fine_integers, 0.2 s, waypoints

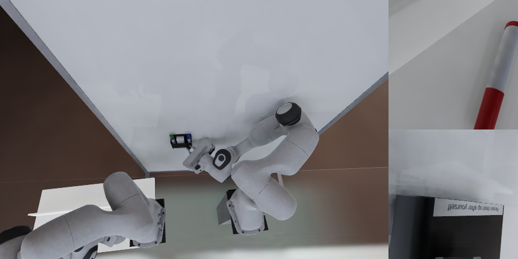R 333 7 166, 74 66 -9, -67 73 -13, 0. L -25 446 53, 28 -25 -93, -64 -76 1, 45. Camera -128 4 1289, 46 -3 -89, -11 -99 -2
33303,690,16550,-7042,15297,4512,0,-2456,44579,5258,27743,-10097,5280,4459

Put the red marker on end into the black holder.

33852,362,16880,-7079,15201,4402,0,-3734,43910,5458,26418,-12380,5517,4496
